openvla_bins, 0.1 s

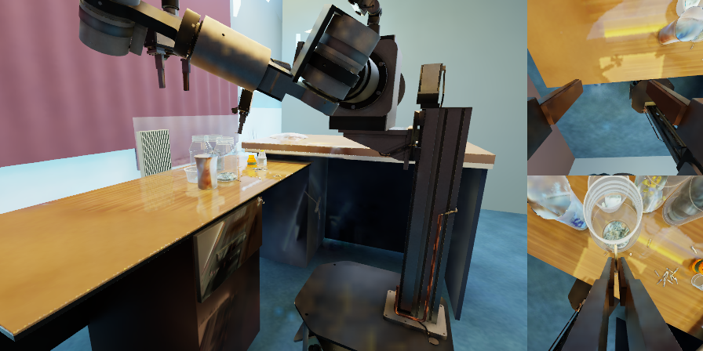R -100 -190 1166, -23 96 17, -2 -17 98, 4. L -239 -245 736, -2 97 22, 53 -18 83, 74. Camera 290, 0 -97 -23

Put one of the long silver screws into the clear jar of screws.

124 128 128 125 141 130 0 128 128 128 128 128 128 255
